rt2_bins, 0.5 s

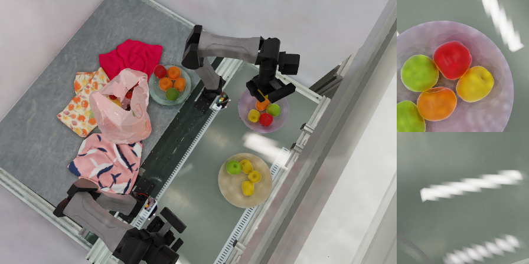R 193 -353 202, 25 -6 -97, 96 -11 26, 74. L 188 363 186, 34 -18 -92, -49 -87 -1, 58. Camera 170 -58 1053, -10 16 -98, 84 55 0

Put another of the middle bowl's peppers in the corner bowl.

0 128 128 128 128 128 128 0 112 131 129 126 130 161 81
